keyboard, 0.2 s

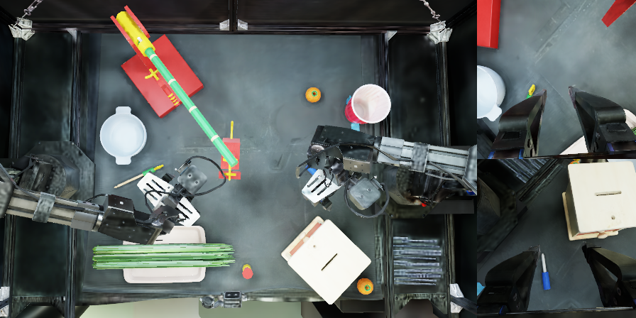R 254 845 -36, 38 75 -55, -76 -8 -65, 58. L -130 894 -1, 13 90 42, 73 19 -65, 30. Camera 1005, 2 100 6, 100 -2 0

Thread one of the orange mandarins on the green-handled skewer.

R> d21 r13 s6 i6 q3 j5 L> a18 f10 w7 k5 e5 j4 x2
